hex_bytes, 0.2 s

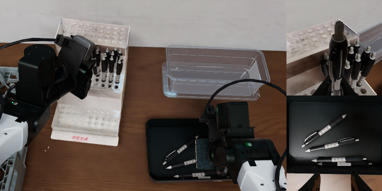R 223 725 310, -3 92 40, 100 0 7, 32. L -67 615 481, 51 33 79, 84 2 -55, 9. Camera 879, 8 84 54, 100 -9 0

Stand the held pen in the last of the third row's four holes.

89E7FB8EA7F777DA1AA4A7BA7F68348017DD80BFFF
